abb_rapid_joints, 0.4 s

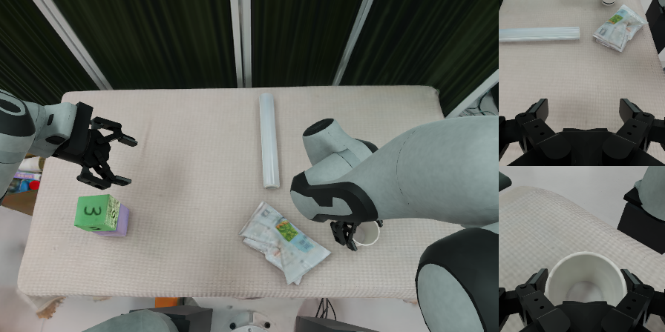R joints 13 13 2 -145 -23 115 124, 289 -250 61, -50 -50 -71, -70 71 0, 85. L joints 29 -12 0 -146 -38 111 91, 376 310 216, 4 -63 -78, -100 -7 0, 85. Camera 119 19 871, 38 4 -92, 8 -100 -1
T_ROB_R: MoveAbsJ [13.3,12.9,1.6,-144.7,-23.1,114.9,123.5], vmax, fine, tool0;
T_ROB_R: g_MoveTo 84.9;
T_ROB_L: MoveAbsJ [28.5,-11.6,-0.2,-146.0,-37.9,111.1,90.6], vmax, fine, tool0;
T_ROB_L: g_MoveTo 84.7;

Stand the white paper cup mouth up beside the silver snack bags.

T_ROB_R: MoveAbsJ [15.0,9.6,3.6,-137.4,-19.2,104.1,121.1], vmax, fine, tool0;
T_ROB_R: g_MoveTo 84.8;
T_ROB_L: g_MoveTo 85.0;
